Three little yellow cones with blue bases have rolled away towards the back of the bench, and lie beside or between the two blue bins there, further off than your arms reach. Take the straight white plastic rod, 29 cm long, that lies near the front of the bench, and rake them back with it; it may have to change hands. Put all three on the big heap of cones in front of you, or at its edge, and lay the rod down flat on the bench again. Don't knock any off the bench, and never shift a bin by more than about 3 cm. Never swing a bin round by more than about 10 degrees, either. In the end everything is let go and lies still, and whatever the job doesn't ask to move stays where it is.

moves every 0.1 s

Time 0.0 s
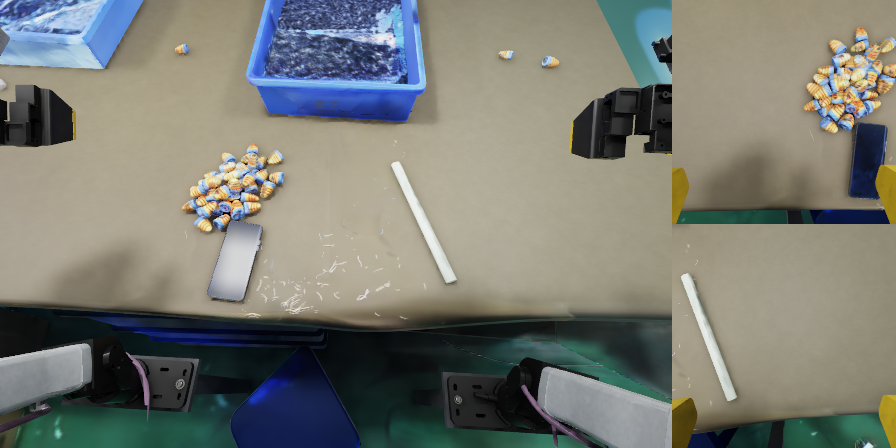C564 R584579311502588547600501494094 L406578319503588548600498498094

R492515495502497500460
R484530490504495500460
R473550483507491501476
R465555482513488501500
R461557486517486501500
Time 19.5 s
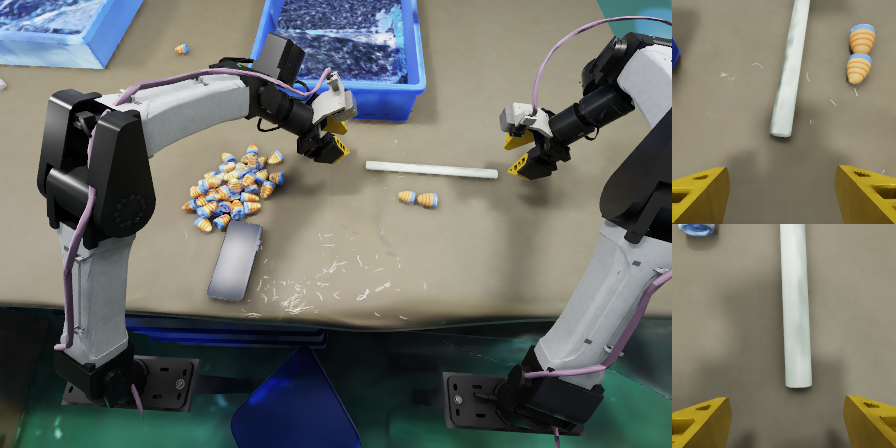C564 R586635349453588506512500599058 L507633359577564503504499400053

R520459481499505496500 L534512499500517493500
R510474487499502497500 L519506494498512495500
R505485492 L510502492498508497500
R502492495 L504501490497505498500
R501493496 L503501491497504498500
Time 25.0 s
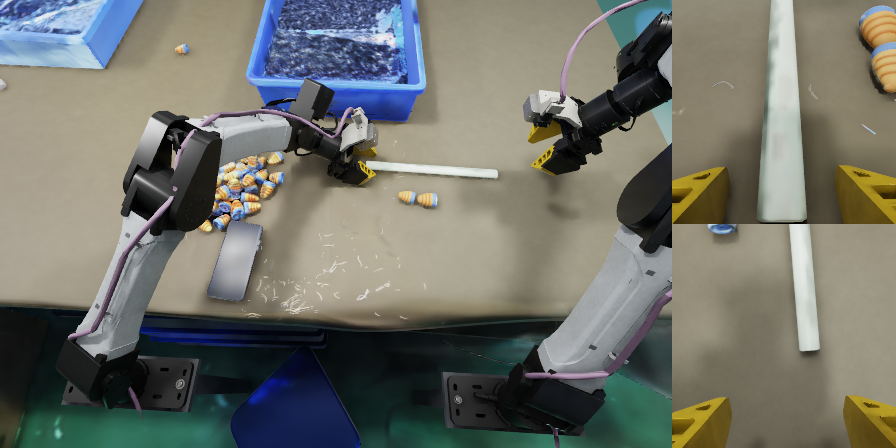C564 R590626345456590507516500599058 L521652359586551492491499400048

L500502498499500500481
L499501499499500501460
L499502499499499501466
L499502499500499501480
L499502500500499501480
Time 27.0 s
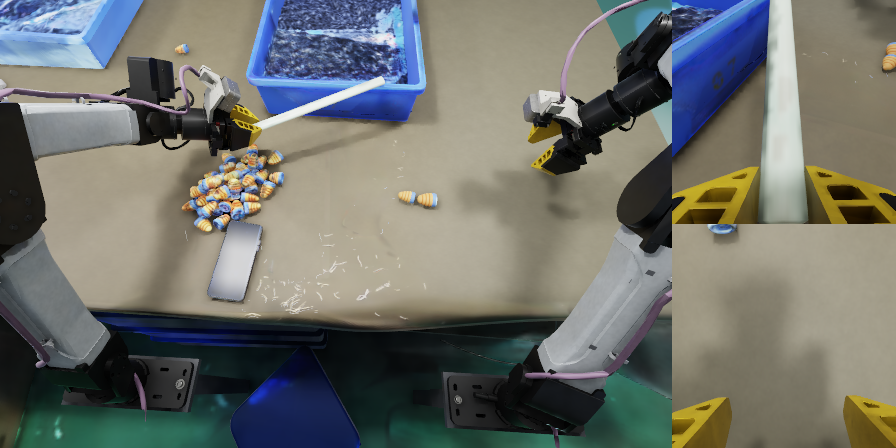C564 R590626345456590507516500599058 L458625365586539533536498407021

L416453528518484498490
L415458528517484500490
L416461529518484502490
L415462532518484503490
R484503498500501500514 L414464536519484505490
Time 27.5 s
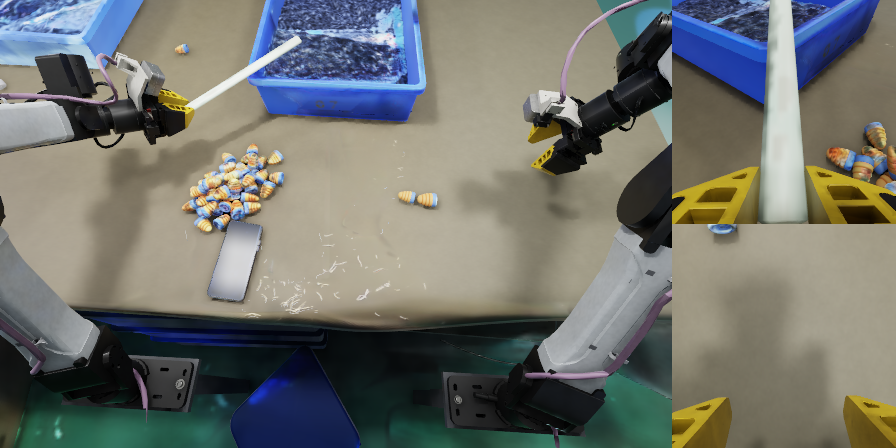C564 R590626345456590507516500599061 L423621375574537557560504420021

R468507496500501500514 L412470539518484506490
R446509493500503500508 L413481540516483507490
R432501496504503499500 L414486541514483508490
R428494500507505498500 L416490543513483509490
R430494504509507499500 L417490545513483510490
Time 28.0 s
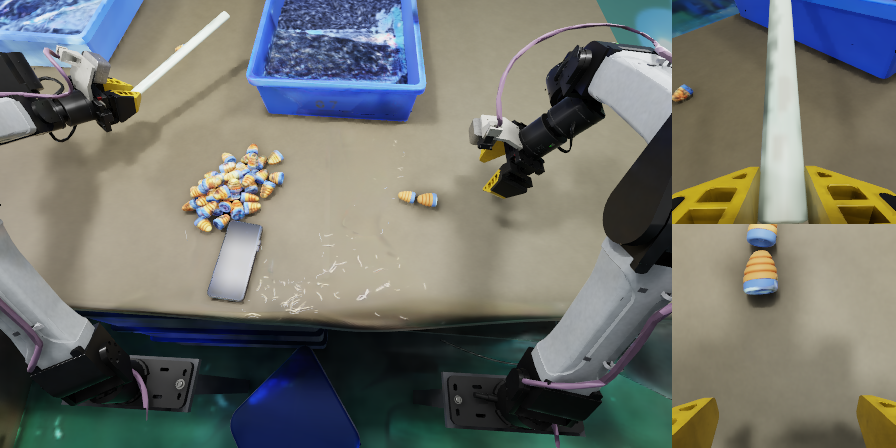C564 R567634338456590500513507599072 L391625388557536574576512436021

R432498505508509500500 L419493547512483511490
R431502504506510501500 L419496548511483511490
R439504506506509501500 L426498545509483511490
R448504507506509501500 L433499541507484511490
R466506509507509501500 L448499532504486510490
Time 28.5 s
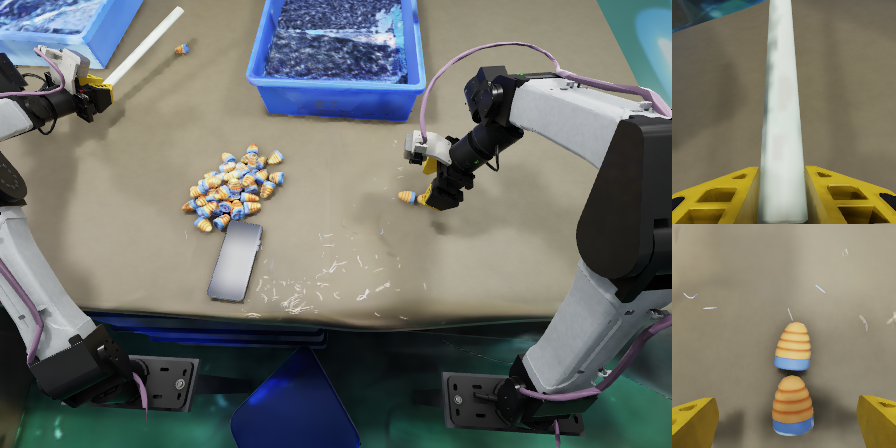C564 R541641335457590501517507598072 L366634405537537585585523453021

R479508509507508501500 L459498527502488509490
R489511509507506500500 L470501522499489508490
R493515510507505500500 L474503521498489508490
R494517509507503500500 L479504520497490508490
R495520507505502500500 L482504518497491508490
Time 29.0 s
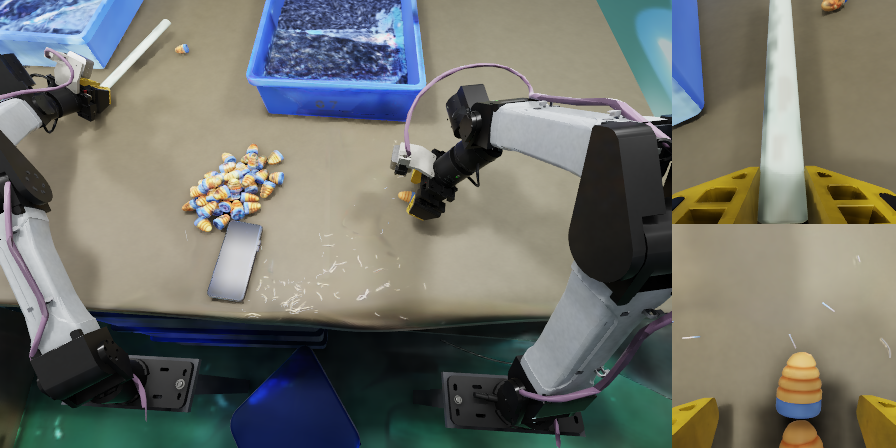C564 R537648335457590505522505598072 L356644412524546586589525462021

R496514507504502500500 L489496514499494506490
R497509506503501500500 L492487509502497505490
R497503505503501500500 L492479506504499505490
R497501504 L492479505505499505490
R498502502 L492479506505499505490
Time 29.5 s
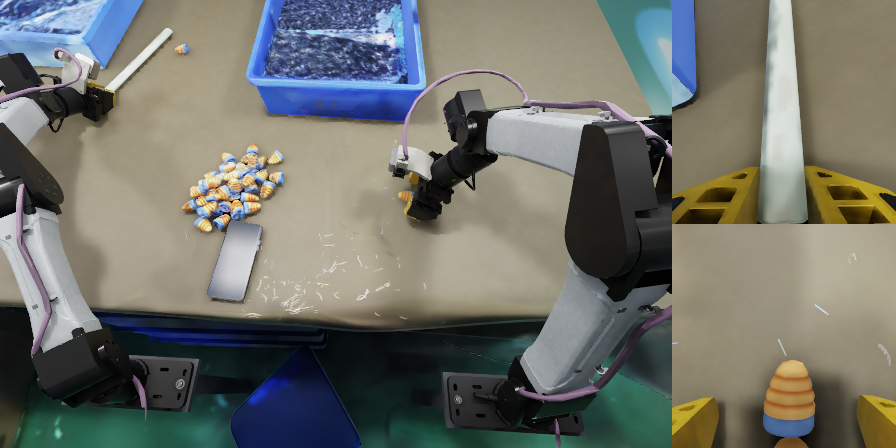C564 R536651337456590508522502598072 L356647414520550584590524464021

R498502501 L492479506506500505490
R498501500 L493479506506500504490
L495482505505500503490
L496488503504500502490
L497491502503500502490
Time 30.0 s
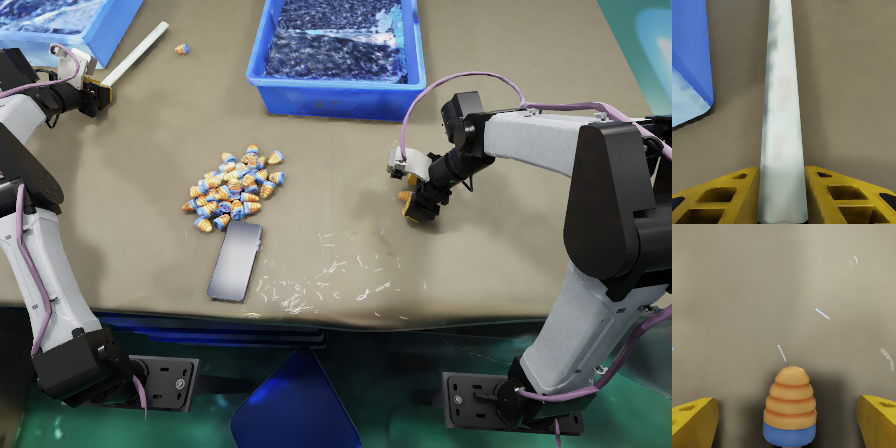C564 R536651337456590509523502597072 L355644415519549585589528465021

L498492502503500502490
L499493502
L499494501
L500495500
L500497499
